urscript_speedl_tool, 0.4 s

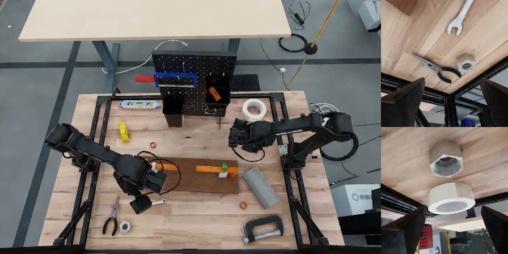R 260 937 463, 16 73 67, -92 -13 36, 61. L -260 894 141, -30 90 -32, 61 -8 -79, 61. Camera 1029, -3 89 45, 100 3 0

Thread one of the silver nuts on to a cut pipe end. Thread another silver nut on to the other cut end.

speedl(in_tool([0.014, -0.001, 0.015, 0.12, 0.01, -0.20]), a=5) # right
rq_move(57) # right
speedl(in_tool([-0.025, 0.026, 0.047, 0.11, -0.13, 0.18]), a=5) # left
rq_move(57) # left
